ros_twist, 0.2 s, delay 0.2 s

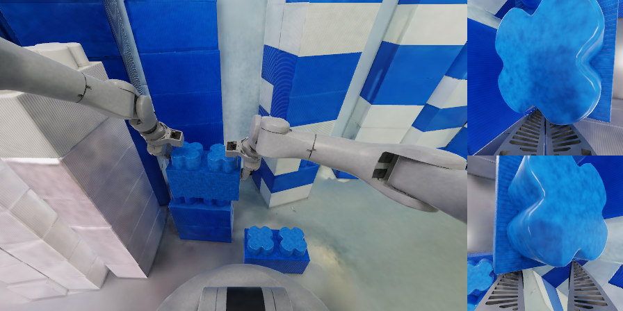R 647 -15 512, 51 13 -85, 86 -8 50, 91. L 687 300 538, 46 1 -89, -88 9 -46, 0. Base. Camera 45 26 1052, 78 0 -62, 0 -100 0

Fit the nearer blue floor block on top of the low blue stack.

right_twist: {linear: {x: 0.007, y: 0.066, z: -0.014}, angular: {x: 0.00, y: 0.00, z: 0.00}}
right_gripper: {position: 0.090}
left_twist: {linear: {x: 0.010, y: 0.066, z: -0.021}, angular: {x: 0.00, y: 0.00, z: 0.00}}
left_gripper: {position: 0.000}
cmd_vel: {linear: {x: 0.000, y: 0.000}, angular: {z: 0.00}}
